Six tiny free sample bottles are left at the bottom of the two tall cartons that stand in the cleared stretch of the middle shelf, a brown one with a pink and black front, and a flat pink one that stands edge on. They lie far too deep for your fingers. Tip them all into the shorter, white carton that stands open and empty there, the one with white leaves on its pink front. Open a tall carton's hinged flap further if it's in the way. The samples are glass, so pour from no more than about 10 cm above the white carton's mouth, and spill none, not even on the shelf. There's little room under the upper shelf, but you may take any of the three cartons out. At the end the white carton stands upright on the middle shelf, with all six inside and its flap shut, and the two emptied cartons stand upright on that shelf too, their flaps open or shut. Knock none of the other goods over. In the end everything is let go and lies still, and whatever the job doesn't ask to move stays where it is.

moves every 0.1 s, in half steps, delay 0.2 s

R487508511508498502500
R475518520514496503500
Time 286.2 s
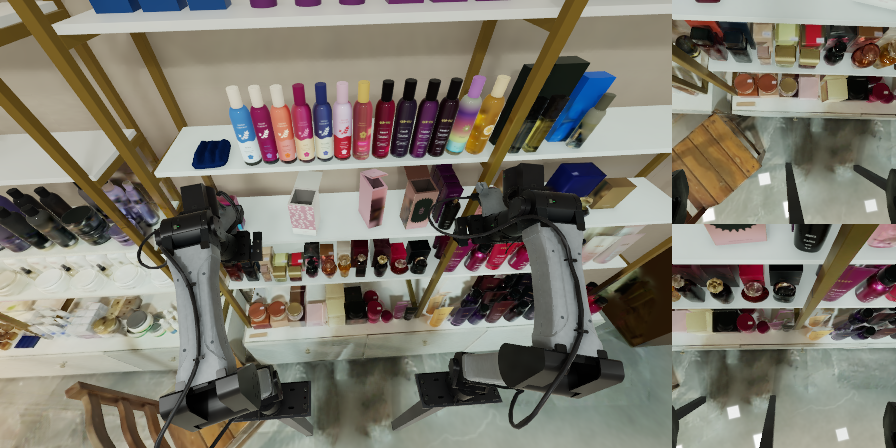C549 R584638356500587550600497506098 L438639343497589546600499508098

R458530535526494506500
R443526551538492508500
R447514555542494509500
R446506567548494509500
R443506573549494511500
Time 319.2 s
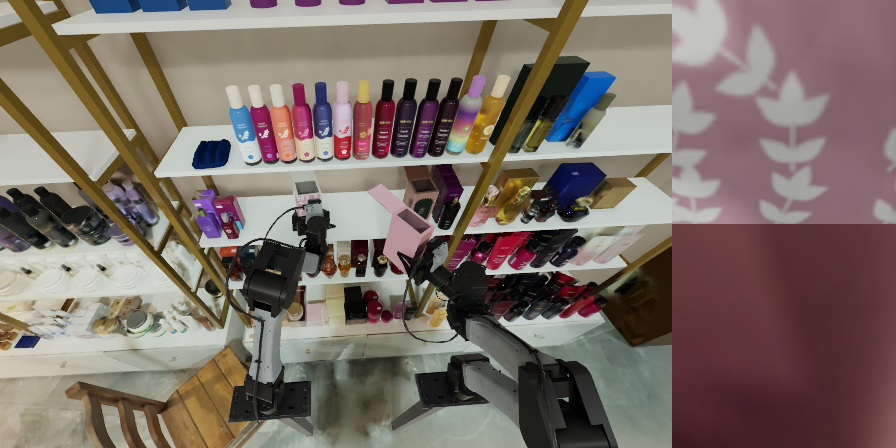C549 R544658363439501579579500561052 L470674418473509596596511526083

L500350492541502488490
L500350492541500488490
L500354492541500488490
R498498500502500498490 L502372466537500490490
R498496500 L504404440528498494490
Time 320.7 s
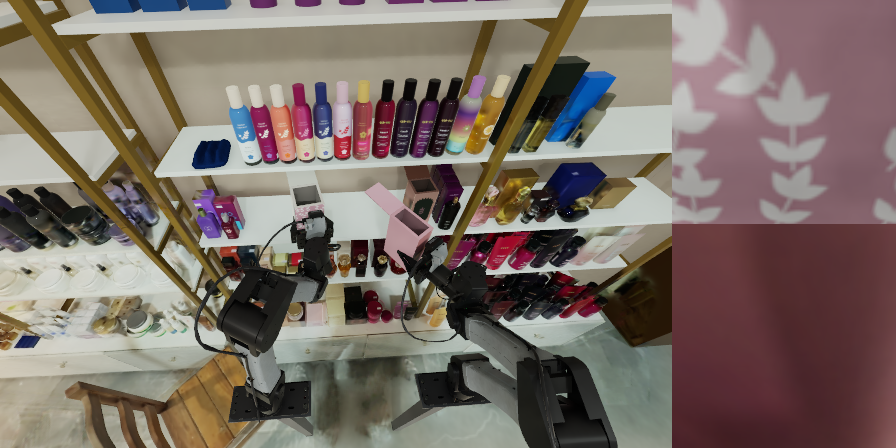C549 R543656364438496578578486561052 L475655389474492596596507526083

R492464498533496484490 L519538419481516509490
R494466500531496486490 L521548427477516513490
R494468500531498486490 L527558427471522516490
R494470500531498486490 L531568426465526518490
R496474500529498488490 L530578432463526520490
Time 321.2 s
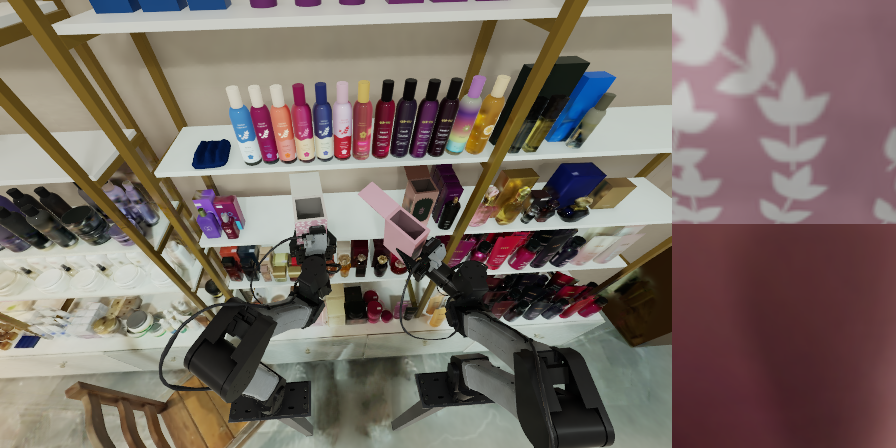C549 R542652364435490575574471561052 L478652375482493598598507518083

R496472500529498486490 L536582430459530521490
R496472500531498486490 L541588428456532523490
R498474500527500486490 L536594434456530523490
R498474500529500486490 L537596428456530523490
R498476500527500486490 L535598426454530525490
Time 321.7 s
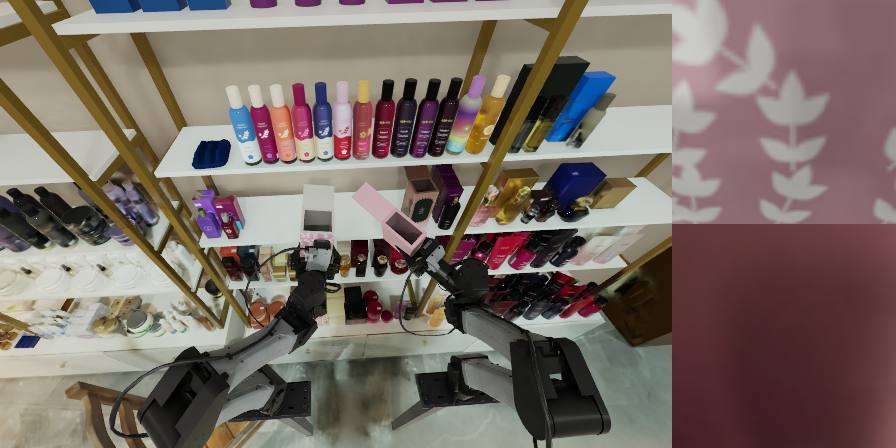C549 R540647364431482571569454555052 L485652359502504600599515498083

R500482502525500488490 L530598432456528525490
R500482504525500488490 L529594428456528525490
R500484504525502486490 L529592426456528527490
R500484504521502487490 L526584431460524526490
R500484504523502487490 L531566428462524524490
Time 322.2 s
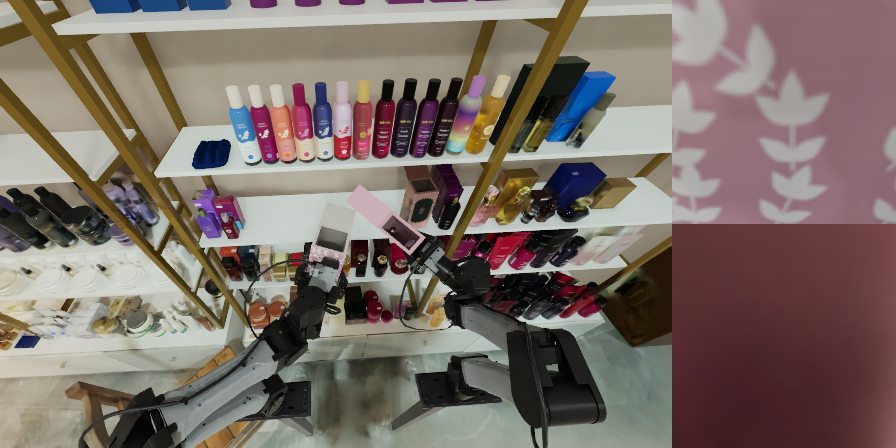C549 R540642364428477566563439547052 L492658345521522595594521475083

R500484506525502486490 L531548428467522522490
R502492508519502487490 L522536441473516518490
R503492508521504485490 L519530451477510519490
R503492510525504484490 L521530457477506521490
R505492516531506480490 L528522468481500523490
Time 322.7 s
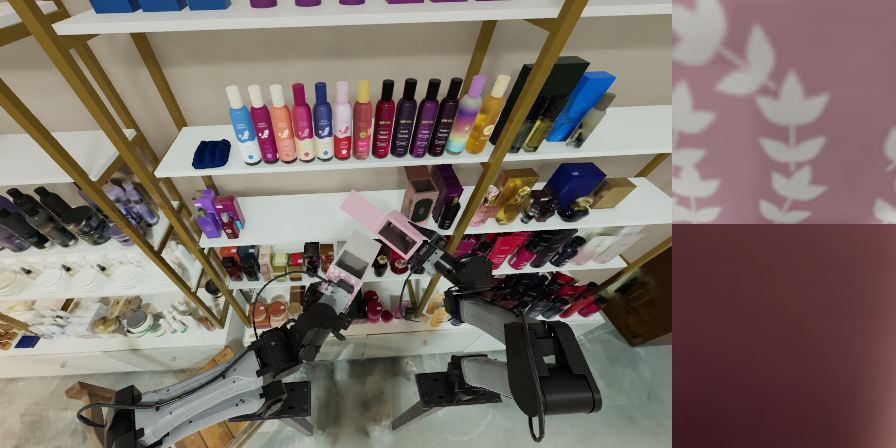C549 R539637363425472560556426536052 L500663330538538584584523452083

R505494520534508476490 L536516476485496523490
R507496520534508476490 L528510500493484522490
R507500518529508478490 L517508515499478520490
R507504518523508481490 L509506523503474518490
R507512518511508489490 L497508522505476516490
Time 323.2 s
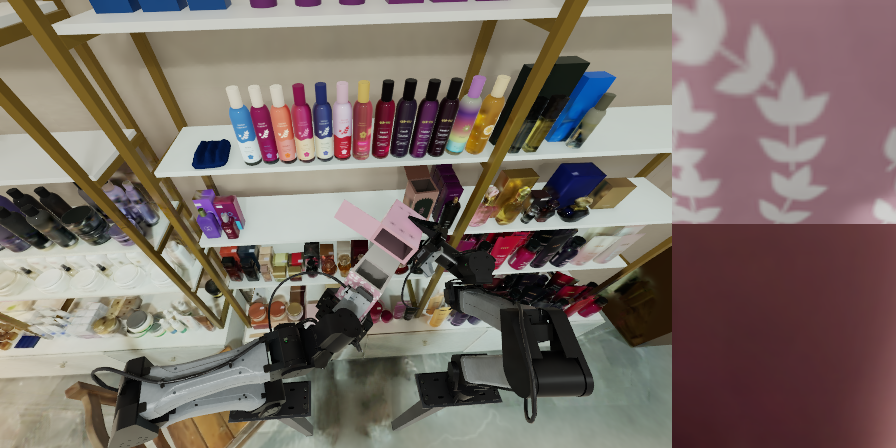C549 R538632365420469552544411513052 L511661324541549577579524443083

R507514518504510492490 L495508520507478514490
R509516523500510494490 L493510520507480516490
R510516525498510494490 L497510520507480516490
R512516529498510496490 L499508520507480516490
R512518529496510496490 L497508518507480516490
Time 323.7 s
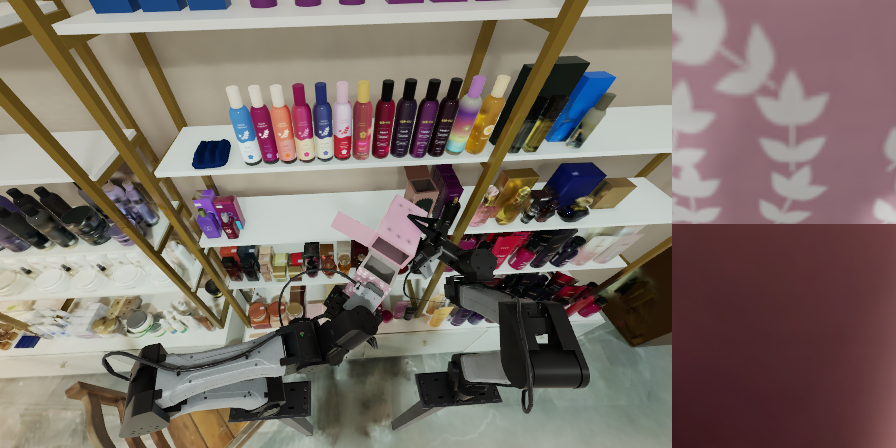C549 R538631364418468547535406499052 L514660325536549579581526447083

R512522529494510498490 L495510518507480516490
R512522529492510498490 L493512518505482518490
R510522527490510501490 L487516517505482518490
R510522527486510503490 L483518515505484516490
R510522527484510505490 L479520513505484516490
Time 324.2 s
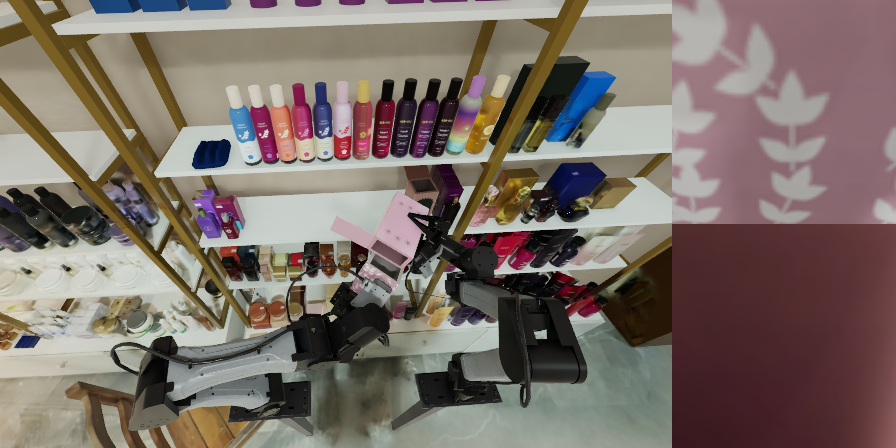C549 R538630365416469545530405491052 L517658326534549580582527449083

R510522527482510507490 L479522513505484516490
R510522527480508507490 L479520513505484516490
R510522527480508507490 L479520513507484516490
R510520525482508507490 L481518513505486514490
R509514519486508507490 L483510509505490510490
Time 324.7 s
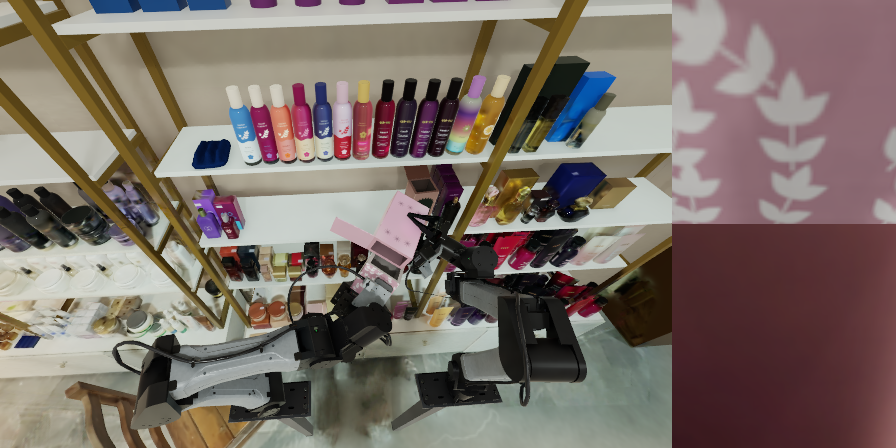C549 R538631366416470546530405491052 L516659327531549581582529451083

R507510512490506505490 L486502507506492506490
R504506504494502504490 L490500505504494504490
R500504498 L494502504
R498504496 L498504500
R498504494
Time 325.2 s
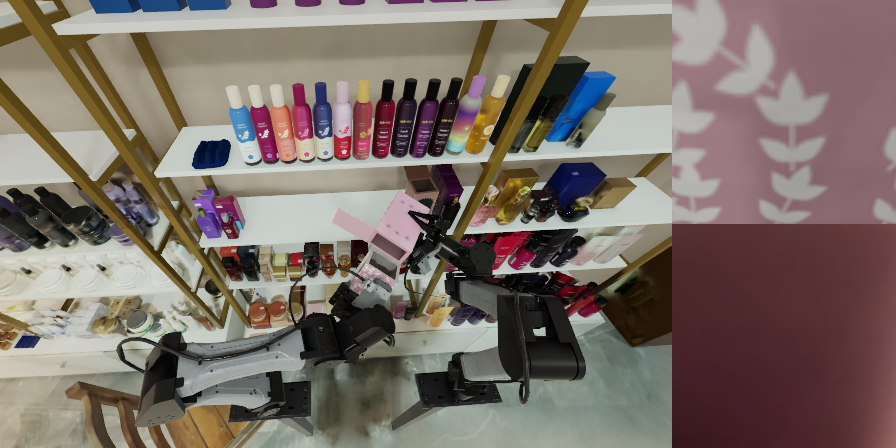C549 R540632369419470551532405496052 L514660328525548584583533456083

R498504494
R498502494
R498500494
R498498496
R498498496
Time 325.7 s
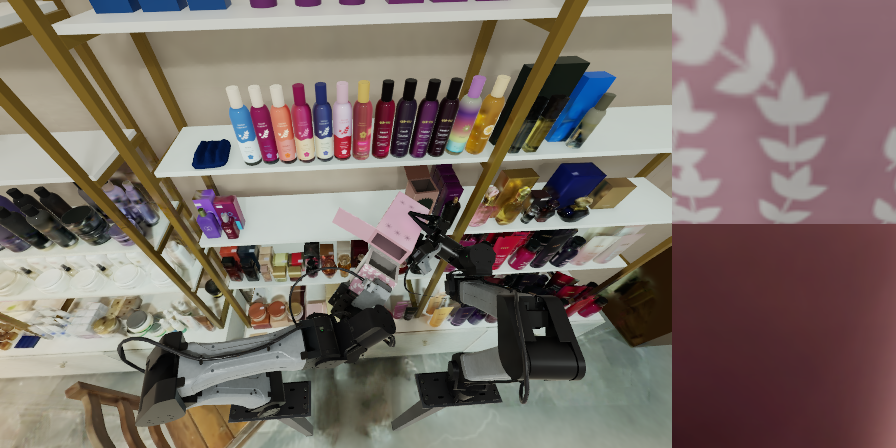C549 R540633369420471552533406498052 L514660328524548584583534456083

R496490496510500495490 L502500500
R492482494517502489490 L502498500
R497466488531506482490 L502496502
R501450480542508477490 L504494502
R500434472552508473490 L504494502
R496424468558508472490 L504494502
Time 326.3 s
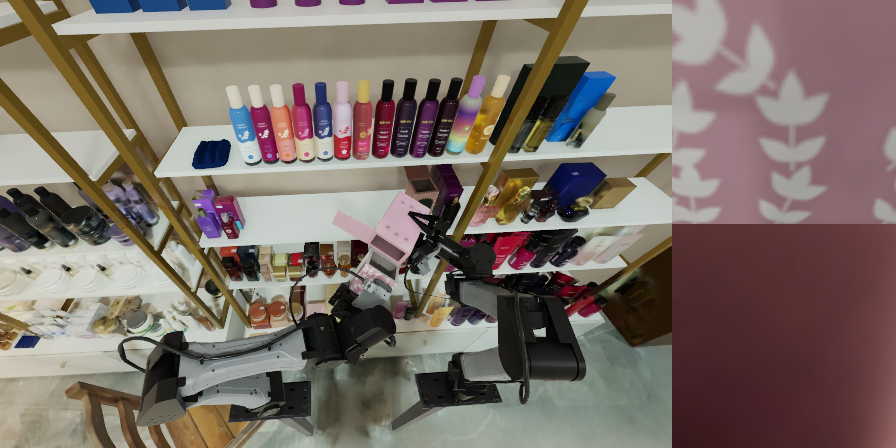C549 R540632368419471552528405490052 L514660328524549584583535456083

R492428467558508472490 L502492500
R490436467556508471490 L502492500
R490444469552508473490 L502492502
R492446469550508475490 L502492502
R492448469546508477490 L502494500
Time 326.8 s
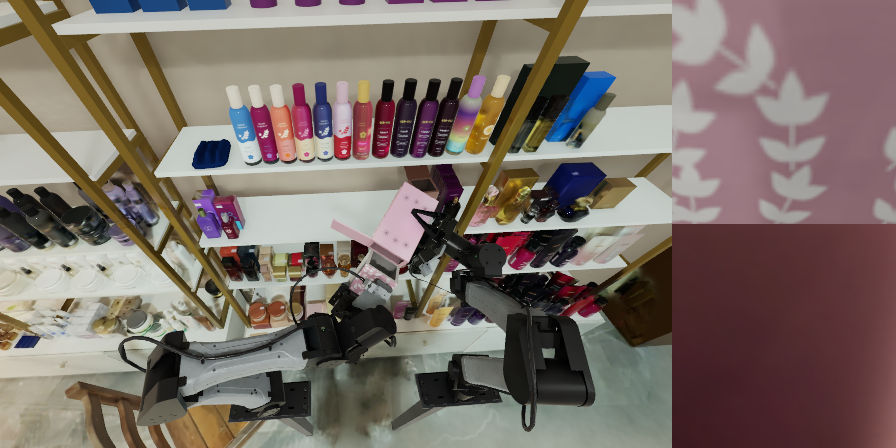C549 R540621363417468546513410459052 L514660328524549584583535456083

R492450469545508479490 L502498498
R490452469543508481490
R490456469541508483490
R490458469541508483490
R490458467541510483490
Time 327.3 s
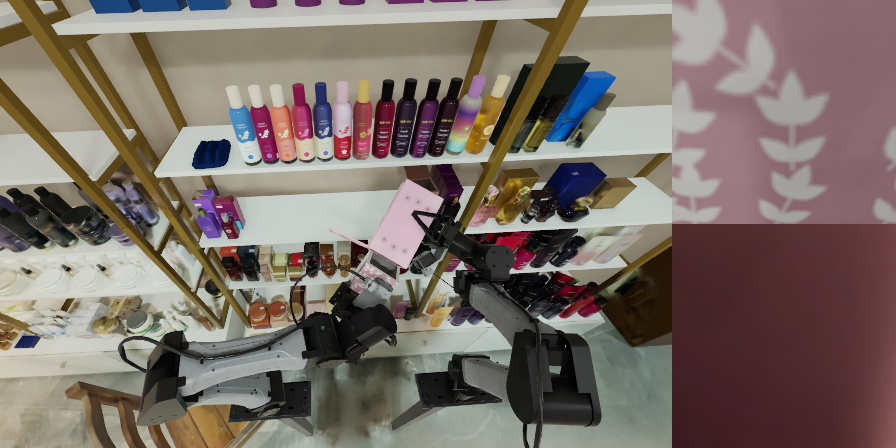C549 R539615357416466542500422438052 L515659328524549584583534456083

R484460469541508485490
R476462470539508484490
R479470481529506490490
R488476493518506493490
R496480502510506497490
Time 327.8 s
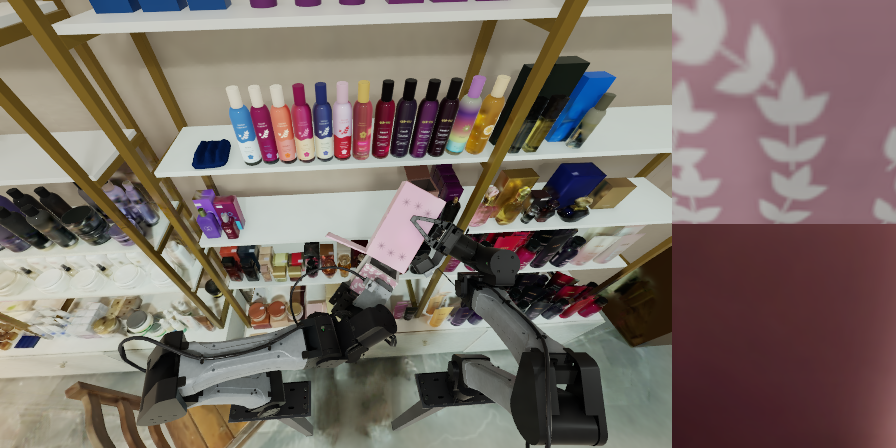C549 R536611351414465537492438422052 L514660328524549584583535456083

R498482504506504498490
R505486508496502504490
R513490515488500507490
R516502527473496512490
R516510539461492516490
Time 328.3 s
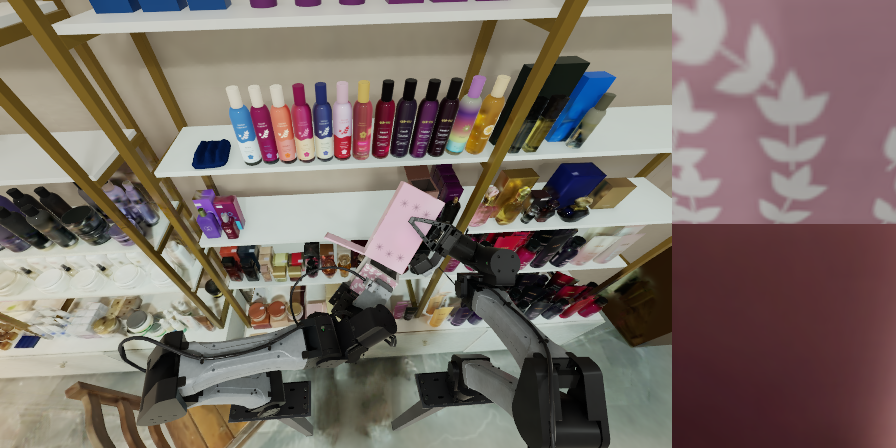C549 R536611351414466537491438422052 L515660328524549584582535455083

R511520543453490519490
R510520539451488521490
R508518533452490523490 L496498504502502496490
R506520528452490525490 L492500507502502494490
R504522526450490527490 L483502515505504490490
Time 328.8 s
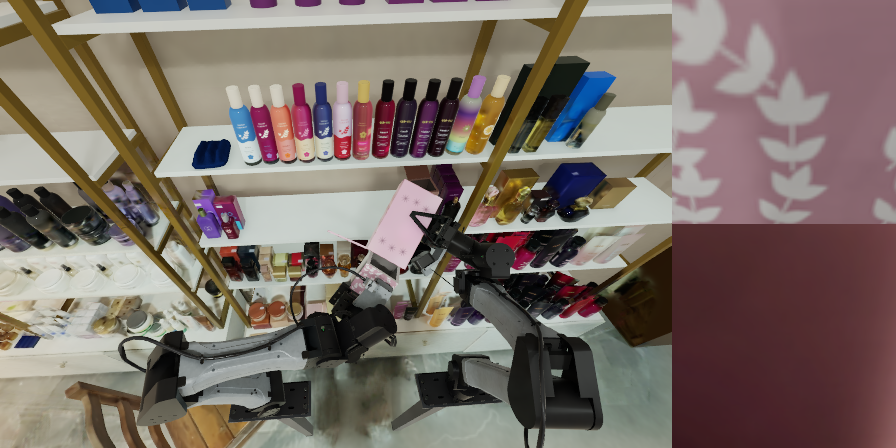C549 R538617359415468542502418442052 L515659328525549584583534455083

R503526524448490527490 L475506522505504488490
R505530522446492529490 L468510526507506486490
R505534518444494531490 L470510526507510486490
R505538516442494530490 L476508527509512483490
R503538514442492530490 L482504527509514481490
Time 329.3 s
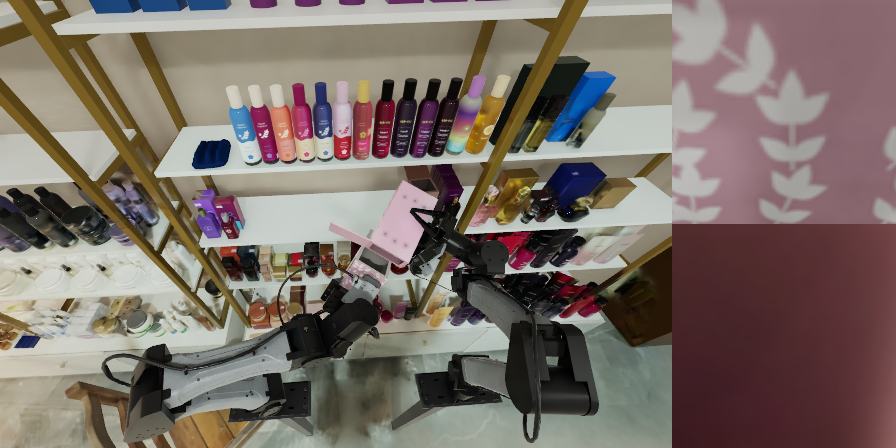C549 R539621362416469545515407465052 L509660331528544585585530456083

R503538514440492530490 L486500525509516479490
R503540514438490530490 L490496525509520479490
R503542514438490530490 L493492524511522477490
R505544512438490528490 L497490522512522475490
R505546512438490528490 L501488520514524475490
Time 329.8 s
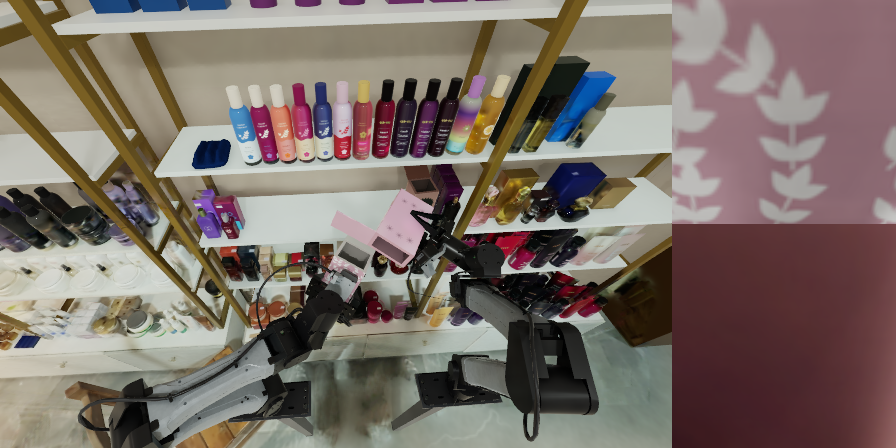C549 R539627364419471550533405499052 L499663338533538586587524457083

R505546512438490528490 L503484520514526473490
R503546512438490528490 L503480522516528471490
R503546512438490528490 L501476520518528471490
R503534508453494521490 L515470511518528475490
R504534506457494519490 L520464507519528477490
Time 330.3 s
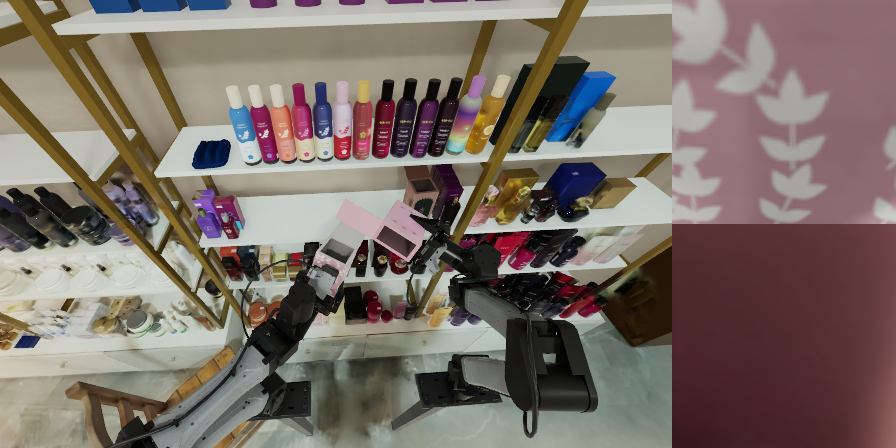C549 R539634365419476554546417531052 L490666344537533587588515456083

R504532504461494520490 L524460505521528477490
R504530504461494518490 L518464507521526477490
R504526502469494514490 L516468505519522481490
R504520502475496510490 L518472503517522483490
R502520500477494511490 L520472503517524485490
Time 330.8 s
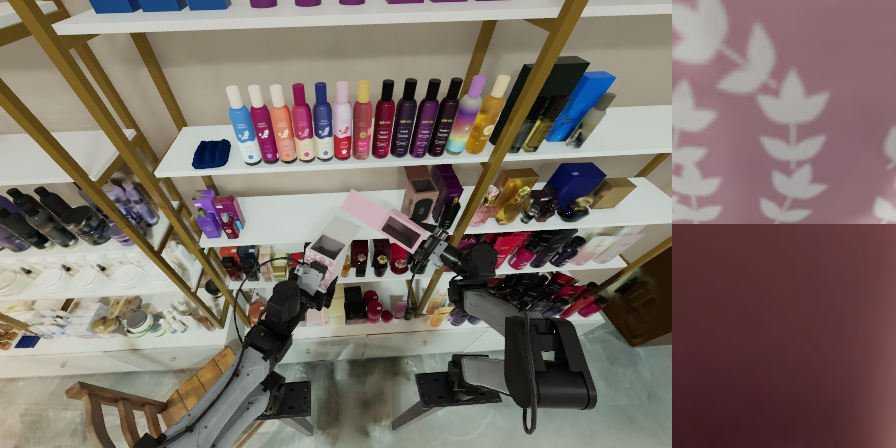C549 R540638366420480556552431550052 L488665347543526586588510453083

R502524500475494510490 L516474505517522485490
R502526500473494510490 L514474505517520485490
R500526498473492510490 L514474503517522485490
R498520496480494507490 L518472499515520487490
R498518494486494505490 L522472495515520489490
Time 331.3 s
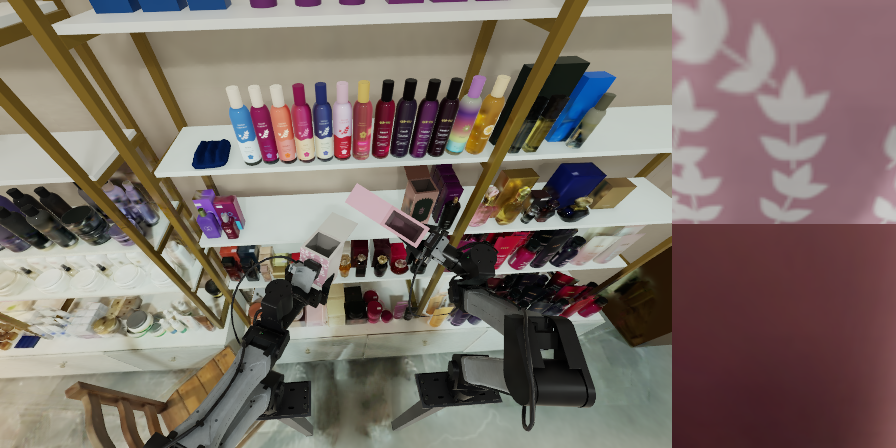C549 R540640367420481558556441558052 L486665350547522586587507451083

R498514494492494502490 L527472492513518491490
R498512494494496502490 L525476492513518491490
R498510494 L522480493511516491490
R497508492 L522480493510516493490
R497506492 L518480493510514493490
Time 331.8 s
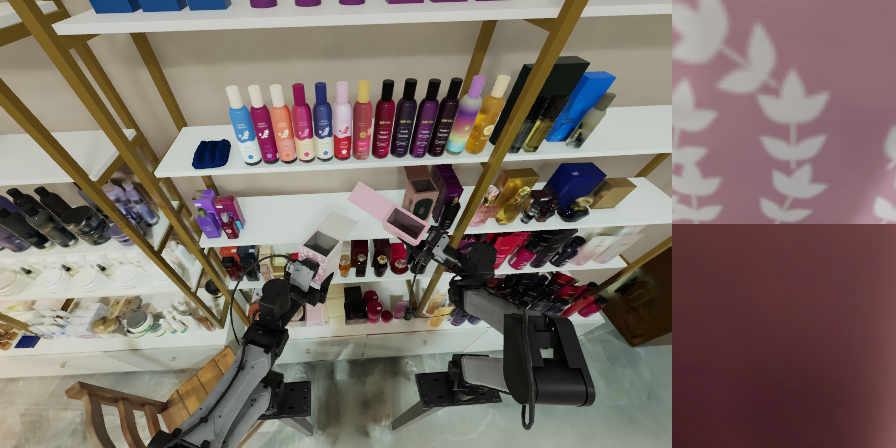C549 R541641367421483558557445561052 L486664350549520585586506449083

R496504494 L512480495508510495490
R496500494 L508484497506506496490
R498500496 L504490498
R498498496 L500496500
hold
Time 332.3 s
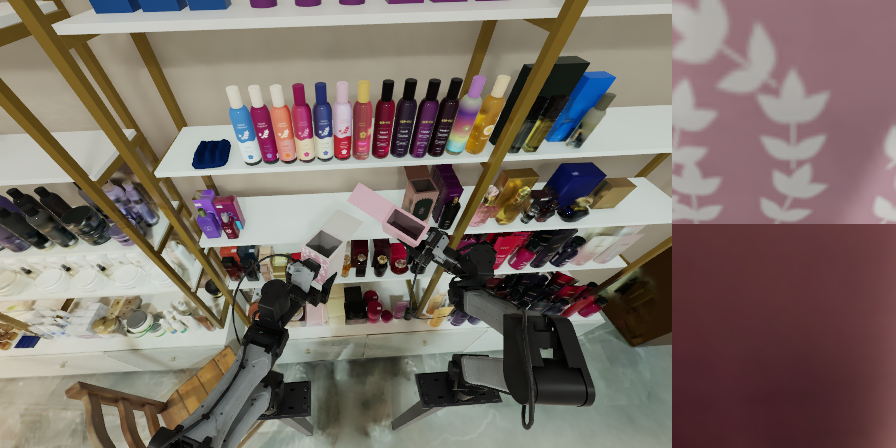C549 R540643366420483558557446563052 L489662349555515582583505444083

hold
hold
hold
R500506498494500502490 L483502513502502494490
R500514498488500501490 L470502524507504486490
R500532496472500504490 L462502530509508483490
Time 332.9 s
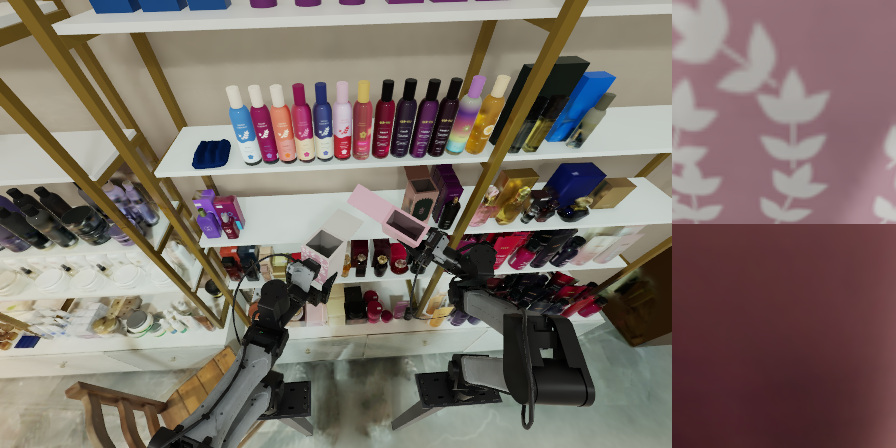C549 R540643366420484557556446563052 L489662349555514582582505444083

R500546494457500507490 L468500526511512481490
R498550498451502509490 L494488508513516485490
R496552504449506511490 L510474495515516491490
R491546517455516513490 L519472487514514495490
R484540525459524515490 L515482489510512499490
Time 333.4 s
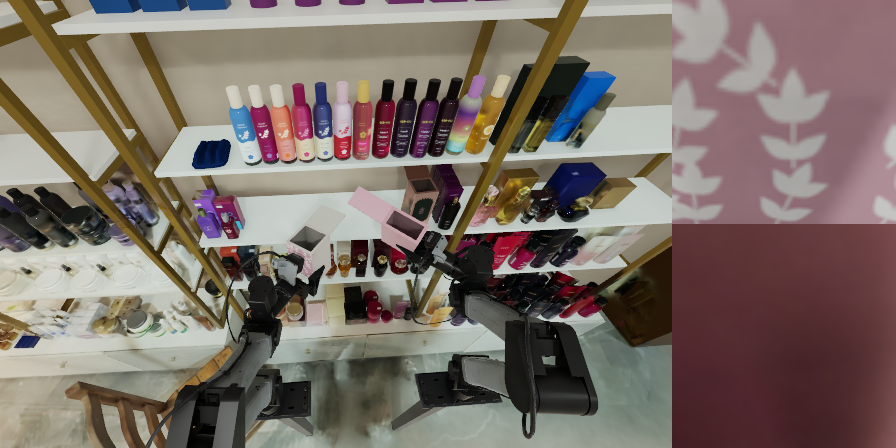C549 R540650365420492560558462572052 L480664356555508583583497445083

R476524537469534516490 L510494493504506498490
R475510547477542517490 L506502494
R478498557485552517490 L502508496
R482492567487558517490 L502510498
R485486575491560517490 L500508498
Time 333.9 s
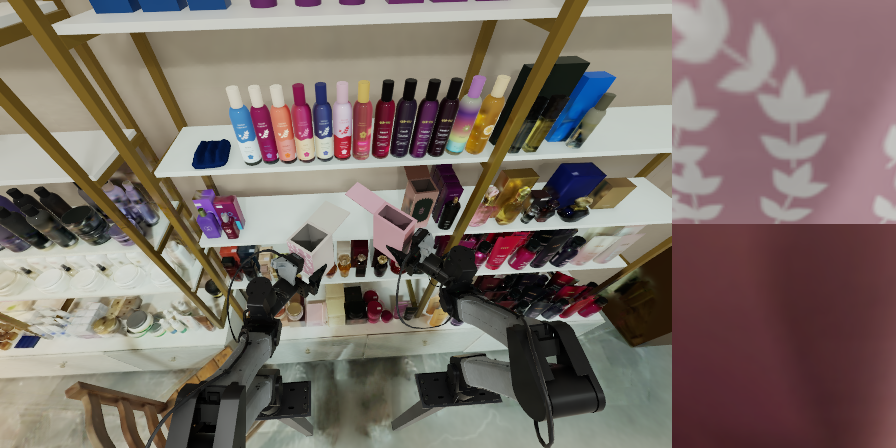C549 R533657370431500572571484568052 L482661355559502581581500441083

R489470581497562518490 L500506500
R493452588505560518490 L500504500
R492440590509558517490
R494438594513550517490
R494440598515544515490
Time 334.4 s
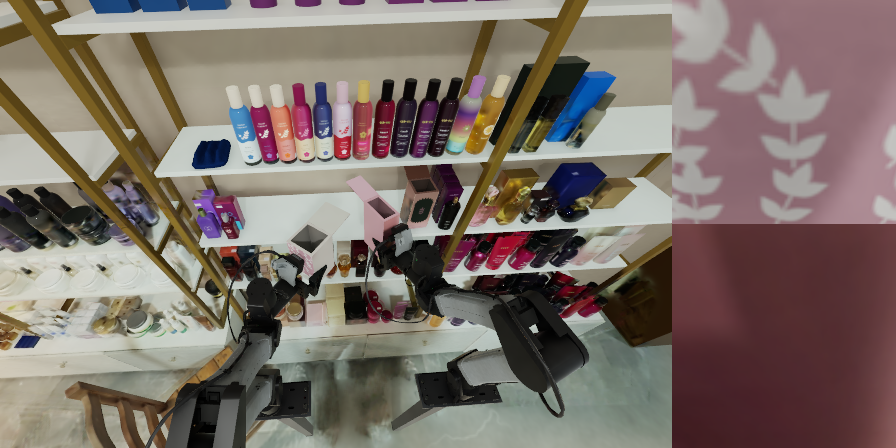C549 R528663383457509590590495543052 L482661354559503581581499441083

R496444600515536513490
R494446598517528511490
R493442574517518509490
R492446570517514509490
R490454571518512507490
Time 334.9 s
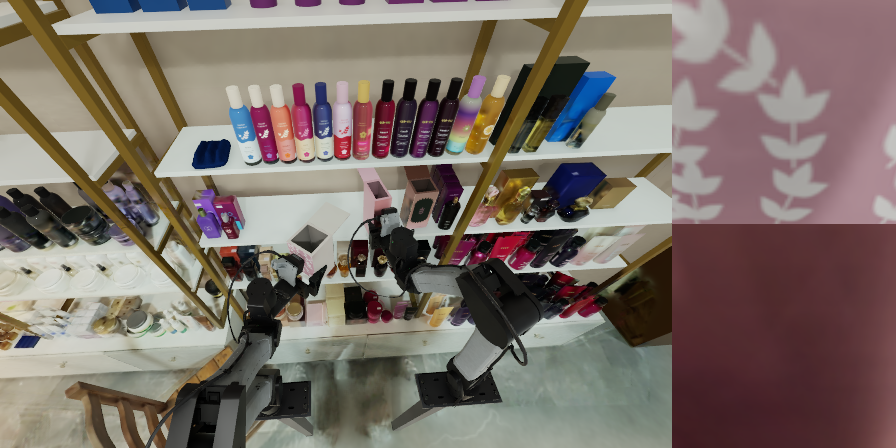C549 R527664401477510597597497523052 L482661354559503581581499441083

R490468571516512507490
R492480564514510505490
R496488540512506505490
R496488526514504507490
R495488518515502509490
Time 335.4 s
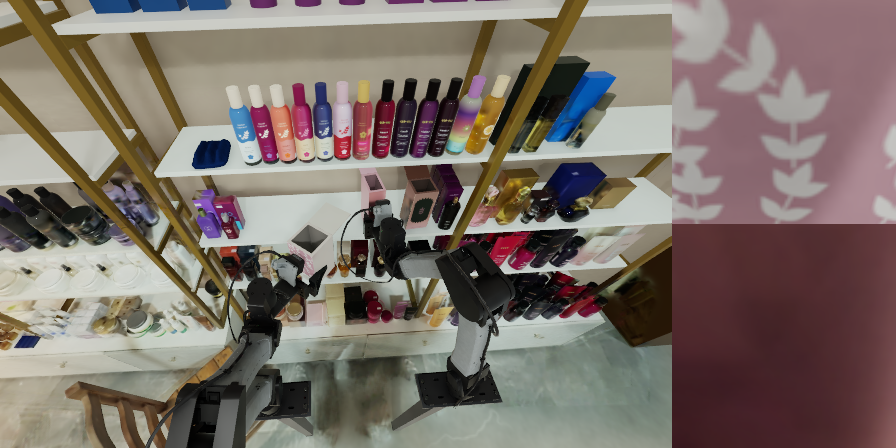C549 R526668411483511598598497517052 L482662354559503581581499441083

R495506514512502507490
R495522512508500502490
R496538508
R496544506500498498490
R498550502494498498490
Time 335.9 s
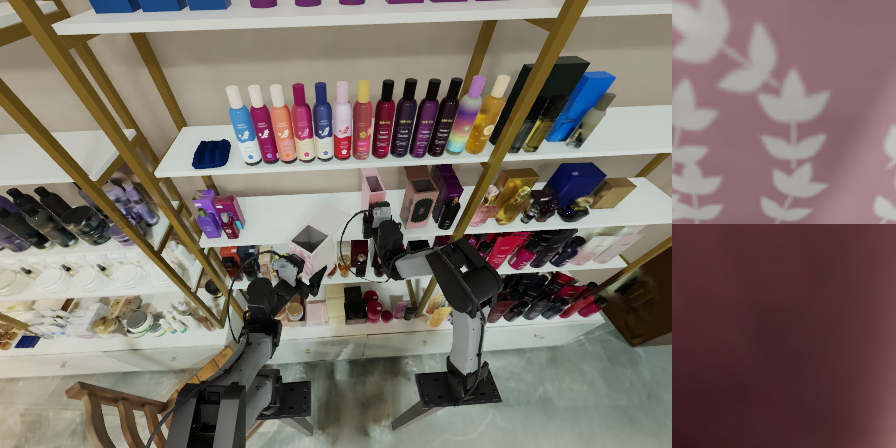C549 R526670414485505599599500515052 L482662354559503581581499441083

R498548500490498495490
R498550500488498493490
R498550500488498493533
R498550500488498493533
R498552498486498493523
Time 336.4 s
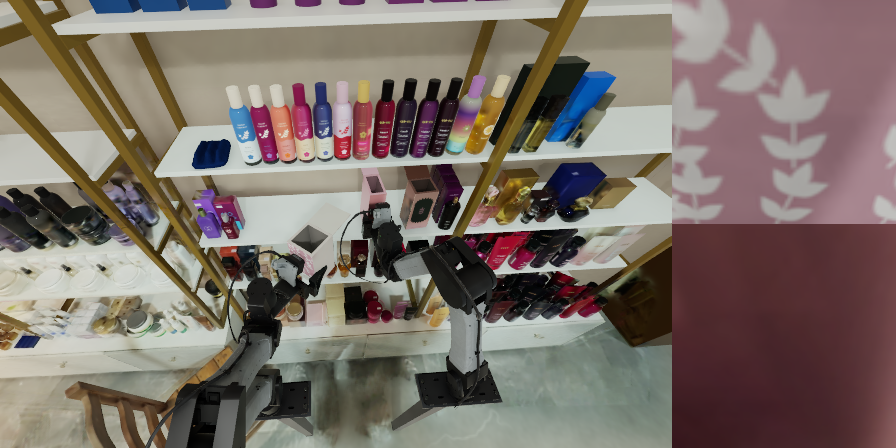C549 R526669414485501599599501515061 L482662354559503581581499441083

R498560498485498491500
R498558498485498489500
R498546498487498491500
R498530496490498493500
R501508488496498496500
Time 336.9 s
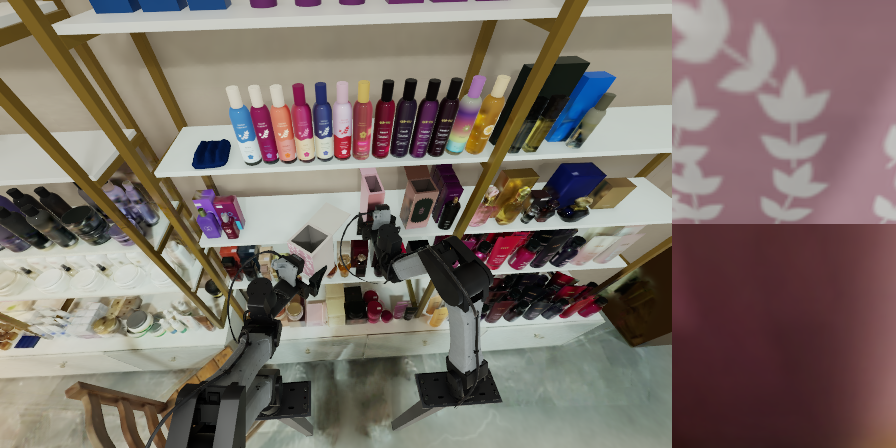C549 R526673415485503599599501515084 L482662354559503581581499441083

R503494478500498498500
R505476454506498498500
R506450436512498503500
R509428420518500505500
R505418414522500507500
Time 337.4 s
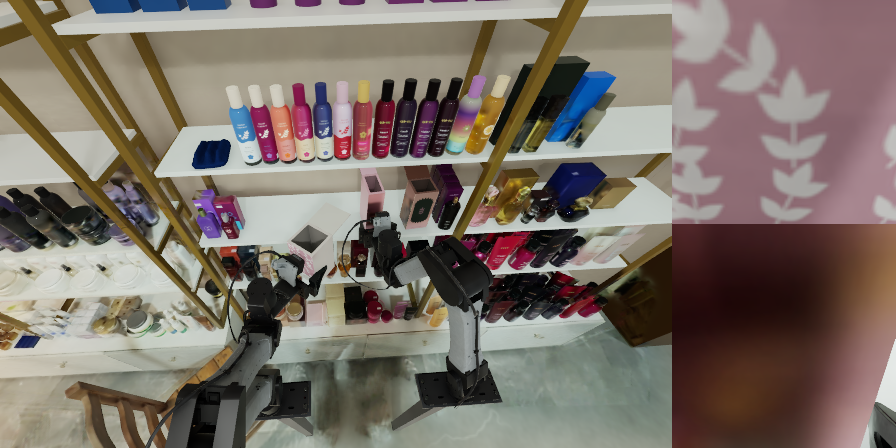C549 R529682408485512598599497515084 L482662354559503581581499441083

R507426426522502507500
R528438436520502507514
R548444441516504507514
R541446458516504507508
R553444481516502507500
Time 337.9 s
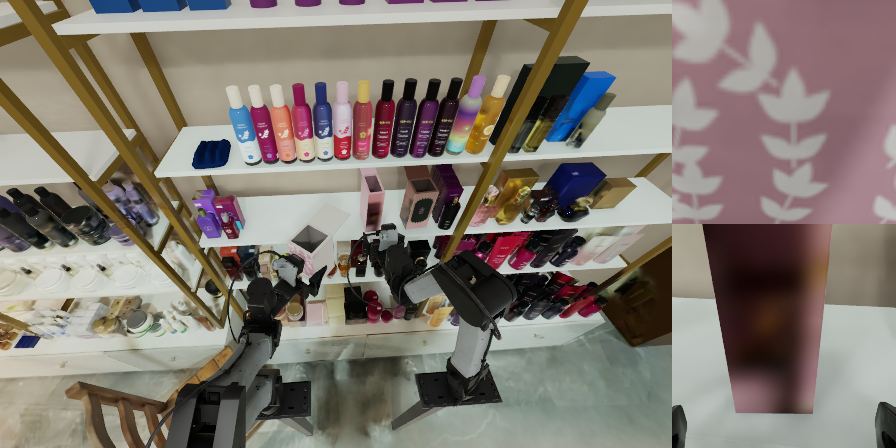C549 R532677393484509598599497517098 L482662354559503581581499441083

R564452498514502507500
R578464499510500505500
R574462503510496503500
R568462506510492503500
R564466508508490502500
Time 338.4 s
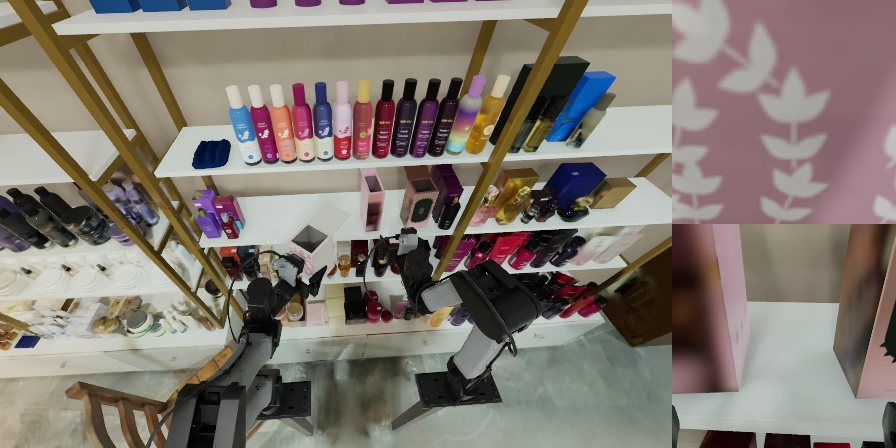C549 R548675391489508599599499511098 L482662354559503581581499441083

R544472503506490500500
R530476500506488500500
R524478499506488500500
R524478499506490498500
R524478501506492498500
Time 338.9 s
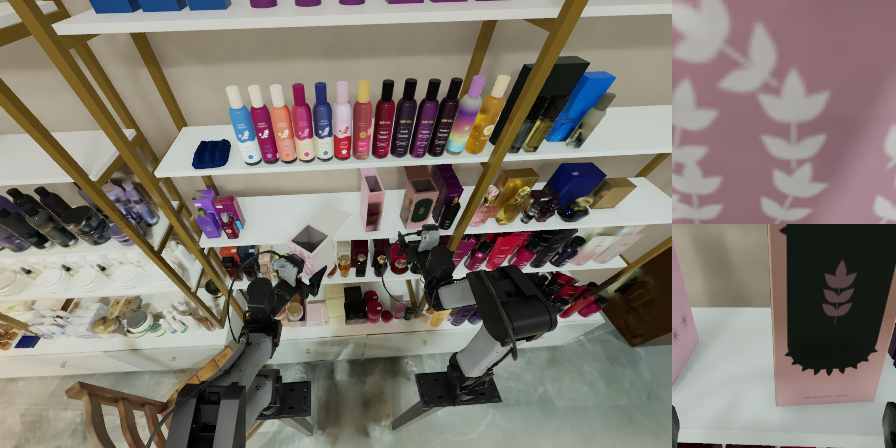C549 R561674393488508599599500512098 L482662354559503581581499441083

R514476501506492498500
R510476499506494498500
R508474500506494498500
R508472500508494498500
R510470501508496498500
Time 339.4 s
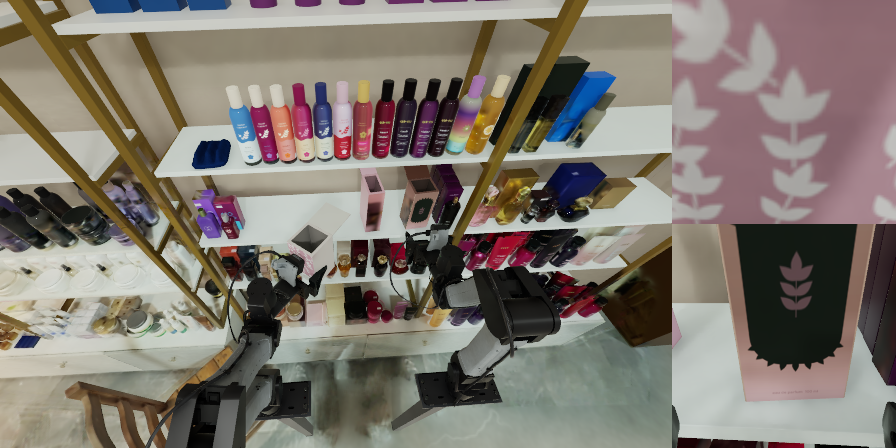C549 R567675394487509599599501513098 L482662354559503581581499441083

R510468503508496498500
R506470502508496498500
R502468502510496499500
R496464502510496499500
R494464502510496497500
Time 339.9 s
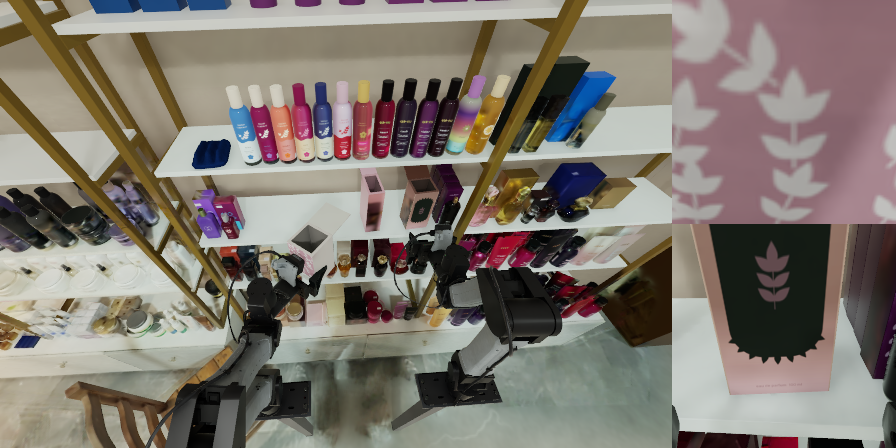C549 R570676393487511599599501513098 L482662354559503581581499441083

R496464502510498497500
R496464504512498499500
R498468504510498499500
R498476504508498498500
R498480504508500498500
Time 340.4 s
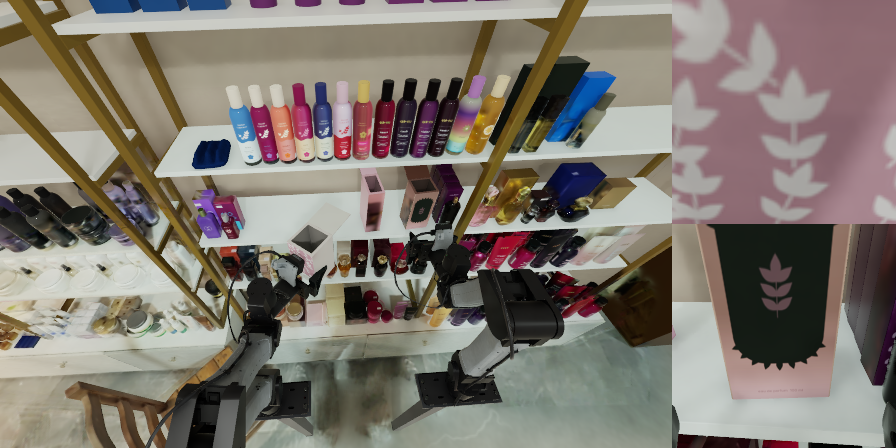C549 R569674393486509599599501514098 L482662354559503581581499441083

R500486504
R500492502
R500496502
hold
hold
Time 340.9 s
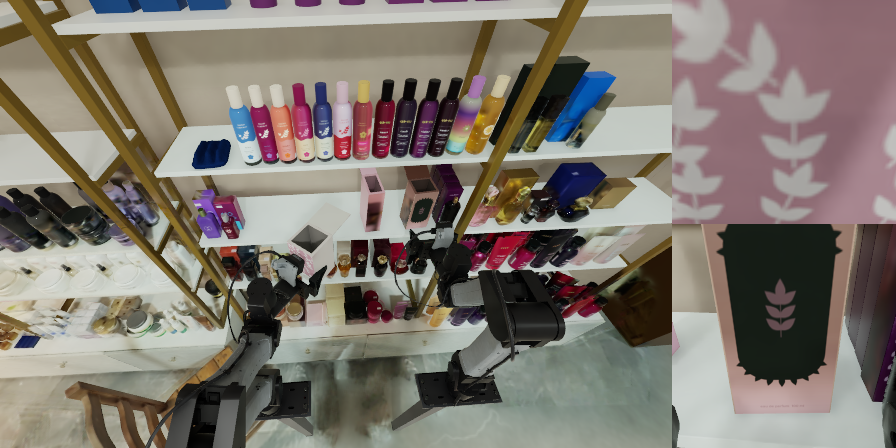C549 R569671394485506599599499515098 L482662354559503581581499441083

hold
R502504500
R502504500
R502504500
R500504500
R500504500
R502504500
R502504500
R500504500
R500504500
R500504500
R500504500
R497504510
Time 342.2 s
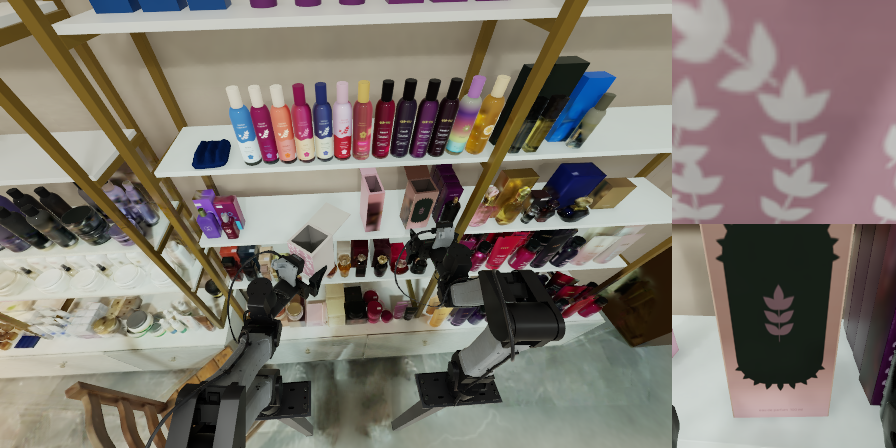C549 R569671394486505599599499514098 L482662354559503581581499441083

R497504520502500502500
R491502546506500502500
R486500563510498503500
R484494571510498503500
R484488565508500502500
R487486553506500502500
R490494531
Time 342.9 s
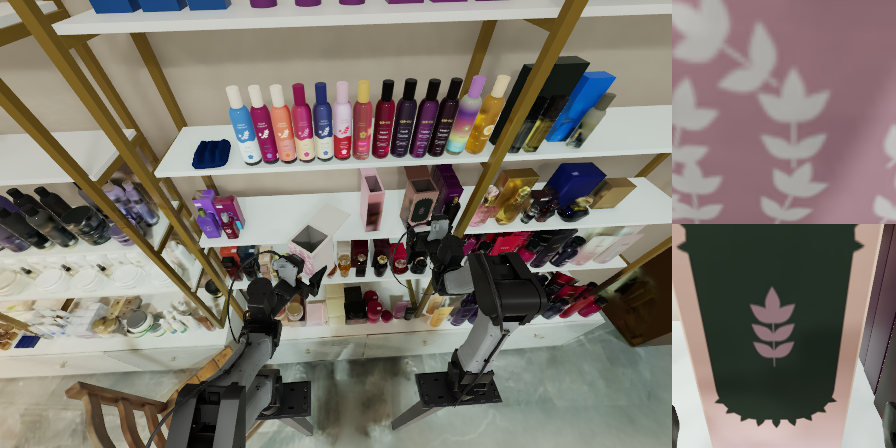C549 R568672406486502599599499514098 L482662354559503581581499441083

R492506526
R493514522
R490512525
R491512523
R491514519
